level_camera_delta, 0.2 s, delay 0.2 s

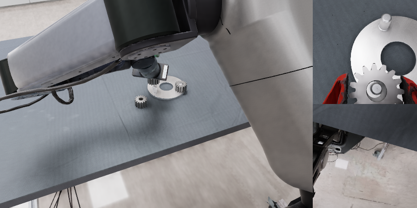R 360 396 678, 13 94 -31, 77 10 63, 98. L -10 507 716, 15 76 64, 97 0 -23, 42. Camera 579, 0 66 75, 100 0 0

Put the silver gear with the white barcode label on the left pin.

L501507498500500500458
